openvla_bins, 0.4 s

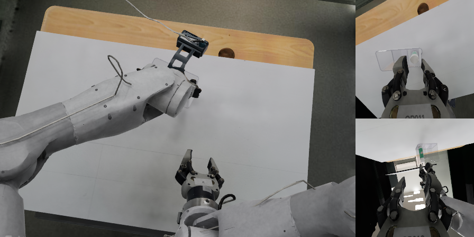R 47 92 997, 0 -59 81, -97 -20 -14, 49. L 22 -89 1111, 22 -14 97, 88 46 -13, 34. Camera 1158, 0 -28 -96

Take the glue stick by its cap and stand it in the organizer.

128 128 128 128 128 128 101 92 147 73 130 127 129 88
